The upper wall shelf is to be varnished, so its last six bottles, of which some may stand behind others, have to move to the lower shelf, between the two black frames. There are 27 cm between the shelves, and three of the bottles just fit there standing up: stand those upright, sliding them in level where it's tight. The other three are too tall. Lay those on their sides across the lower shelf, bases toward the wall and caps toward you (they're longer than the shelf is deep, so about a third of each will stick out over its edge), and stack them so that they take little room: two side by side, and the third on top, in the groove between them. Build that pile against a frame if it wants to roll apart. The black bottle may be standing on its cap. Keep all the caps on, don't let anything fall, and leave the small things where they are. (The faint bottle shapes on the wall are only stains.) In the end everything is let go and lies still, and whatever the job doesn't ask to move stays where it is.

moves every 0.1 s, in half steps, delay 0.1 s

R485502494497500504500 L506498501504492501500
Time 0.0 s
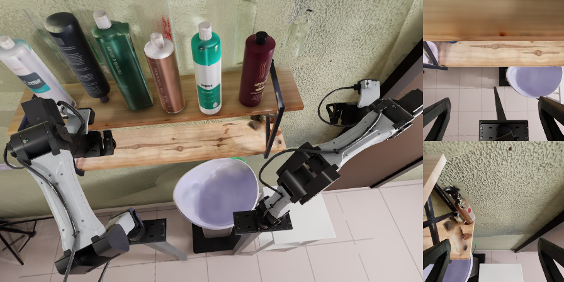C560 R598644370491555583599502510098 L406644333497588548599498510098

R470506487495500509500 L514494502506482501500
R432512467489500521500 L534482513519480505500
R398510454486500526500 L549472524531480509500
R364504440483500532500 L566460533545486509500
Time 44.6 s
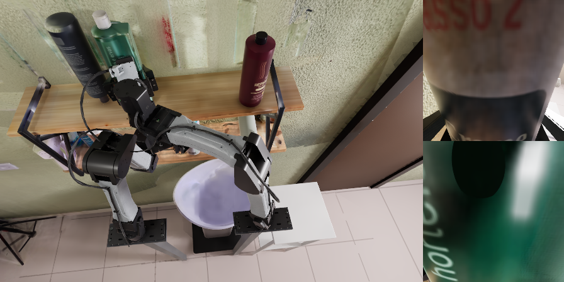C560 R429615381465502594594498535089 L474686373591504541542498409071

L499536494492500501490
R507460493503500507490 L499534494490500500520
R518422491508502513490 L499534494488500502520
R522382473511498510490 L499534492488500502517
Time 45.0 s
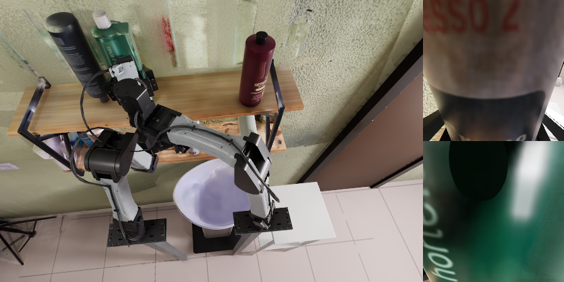C560 R429615382465503594594498535089 L474685373591502541541501409081

R527344458517496511490 L498544486484500501500
R544332438533482495490 L485544469484506501500
R561332420547470483490 L473544453481512503500
R589358413562460467490 L443540436484514501500
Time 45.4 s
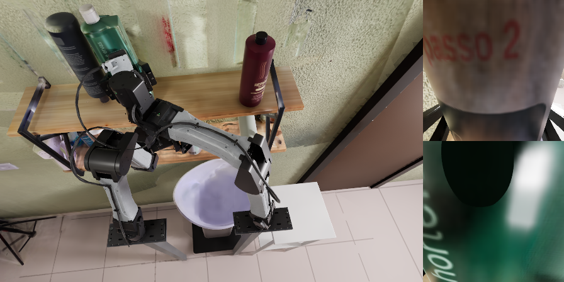C560 R428610378458506591590486542089 L473685374591501541541503409090

R613370408572454465490 L425530426486514500500
R627382413580456466490 L421506409480506497508
R630394421584458469490 L429484394475500494508
R620414419586460469490 L456464380465496489500
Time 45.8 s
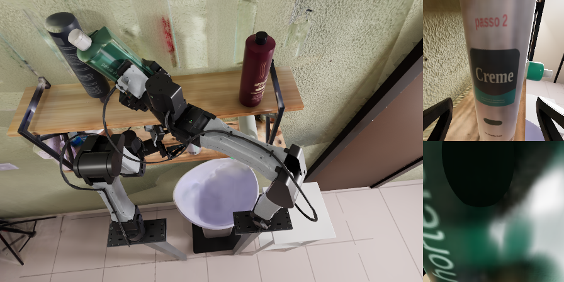C560 R440606368436499577568451555089 L459685367591503542542498409095

R609430412588456469490 L475456377456494483500
R602442405590454469490 L493444392449496478500
R601446400593454472490 L500436411445498473500
R601448400593456474490 L502428436442498473500
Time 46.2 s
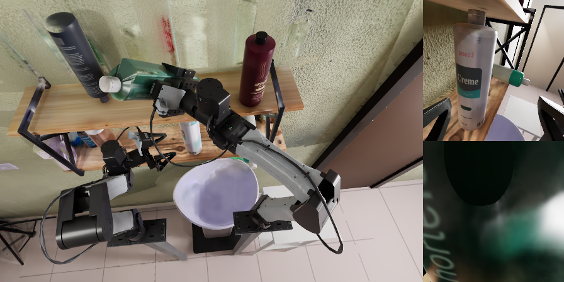C560 R457608362420495560541422547089 L454672351588504546546481413097

R601452398593458476490 L501426454436498472500
R591456409584466479490 L500398472438498472500
R581462420576474481490 L499386478438496472500
R563464447554486490490 L499376482432496471500
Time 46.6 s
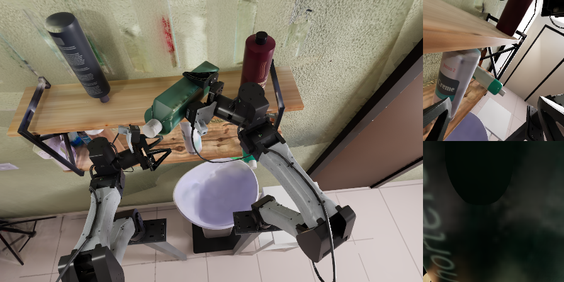C560 R473609355410491543520405523089 L454655343588507547544451425097

R551468472537500498490 L498370486427494472500
R533468483524504504490 L497362491423492472500
R520466487519506505490 L494362499421490472500
R514462486517506507490 L503370496419490475500
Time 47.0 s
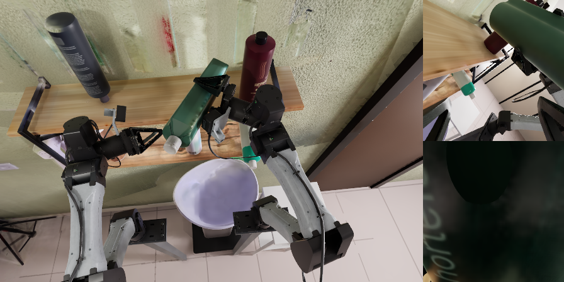C560 R480610352407491537514402512089 L454629338588512547537422450097

R514458486517506507490 L509376491418490479500
R514458488517508509490 L525396480429494487500
R514458488517508509490 L537416467438502492500
R513464492513508508490 L535450467452506495500
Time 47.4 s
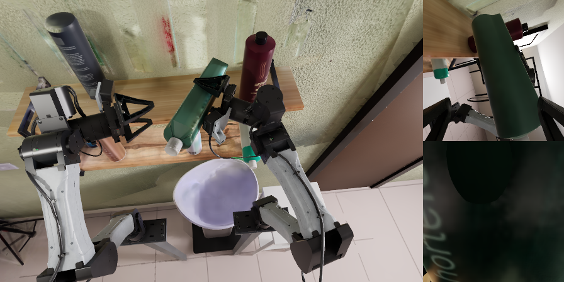C560 R480608351407490536514401509089 L457604332588521543530406483097

R510476498507508505490 L530470476466510497500
R507488507501506504490 L517498495474506498500
R504494511500506502490 L509514507478504499500
R503496509 L504522515478500499500
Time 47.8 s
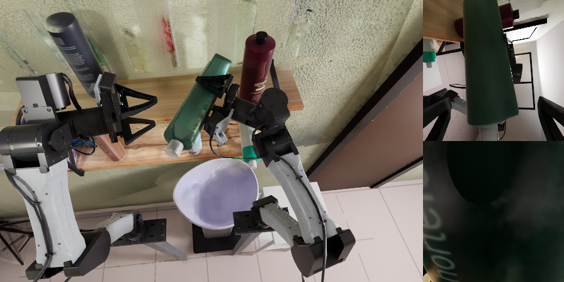C560 R481605349408486537517401503089 L462595326590523536529405490097

R499498506 L502524512480500499500
L502522512482500499500
L502520510482500499500
L502518510486500498500
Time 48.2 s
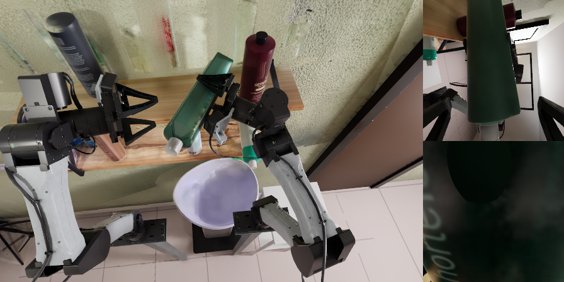C560 R482605350409485539517402503089 L462596327590524535528404494097

L501514508490500498500
L501512504492500499500
L502508502
R498496498 L500506502
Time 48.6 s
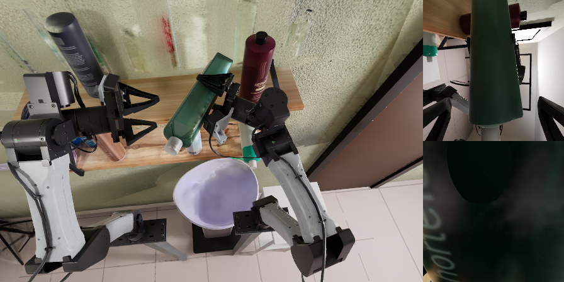C560 R482605350409486539517402503089 L462598328590526534528404499097

R501496496
R501496496
R501496496
R501496496 L503508505494494501500
R501496496 L507516509484488501500
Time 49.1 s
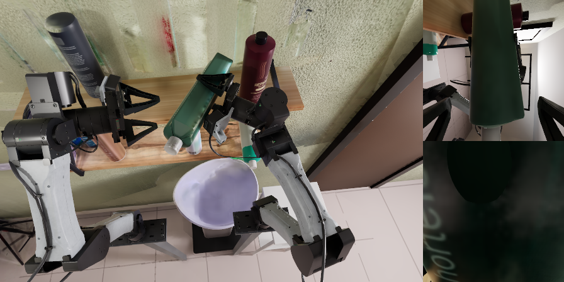C560 R482605350409486539517402504089 L462598328590526534528404500097

R501496496 L514518512482484499500
R499496496 L519514507484482500500
R501496496 L524512502486484498500
R501496496 L526512504488484498500
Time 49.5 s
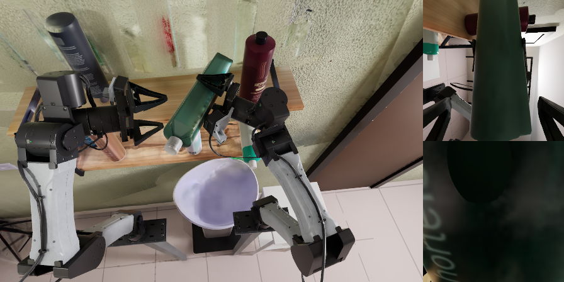C560 R482605350409486539517402504089 L466601330589528535528404505097

L529514509490484498500
L531514511492486499500
L529512511494488501500
L527510510496488501500
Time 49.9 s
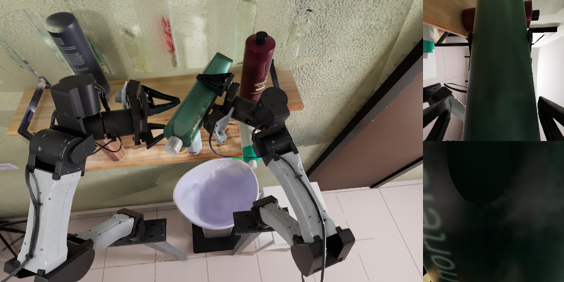C560 R482605350409486538517402504089 L472603329589528536527404507097

L527508508500490500500
L532512503
L532512505
L527510508500494502500
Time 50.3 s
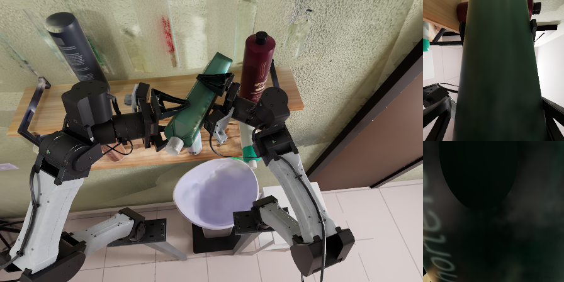C560 R482605350409486538517402504089 L478603328589526536526404505097

L528506504502498500500
L530504501504502499500
L520502503
L507502505
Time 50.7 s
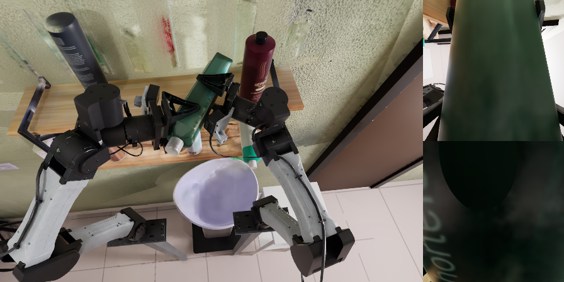C560 R482605350409486538517402504089 L483604326590526534526404503097

L501500508500496500460
L501500506500496500460
L501502506498496502460
L501502506500496502460
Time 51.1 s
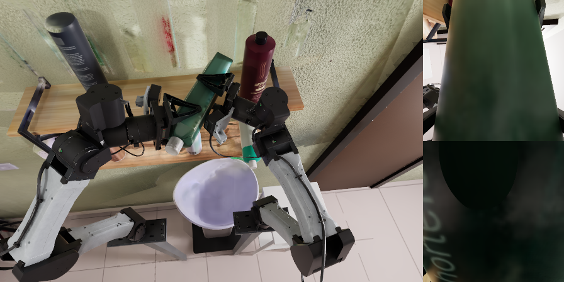C560 R482605350409486539517401504089 L484604326591525534526403503087

L501502506500496502460
L501502506
L501502506
L501502506
